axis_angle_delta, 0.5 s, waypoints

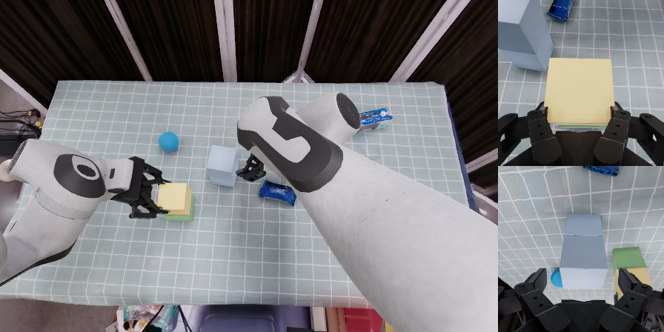R 519 21 168, 4 57 -82, -100 6 0, 85. L 405 214 120, 4 -57 -82, -100 -8 0, 58. Camera 236 -17 842, 36 3 -93, 9 -100 1

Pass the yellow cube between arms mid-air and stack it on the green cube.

right position: 0.3 2.0 -2.3; rotation: 0.08 0.50 -0.86 1.0
left position: -0.2 -0.1 0.4; rotation: -0.15 -0.80 0.58 0.4; gripper: 1.8
